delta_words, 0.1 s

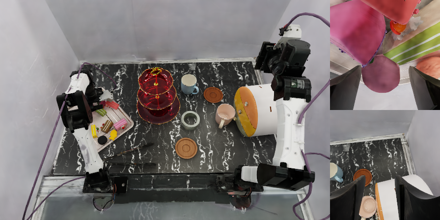R 366 557 543, 13 32 94, 99 0 -13, 48. L -446 938 570, -8 100 -6, 24 -4 -97, 75. Camera 965, -2 86 50, 100 3 0

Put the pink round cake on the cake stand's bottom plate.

R right 0 tipaway 0 open 1 L left 3 down 2 away 7 tipaway 2 close 4
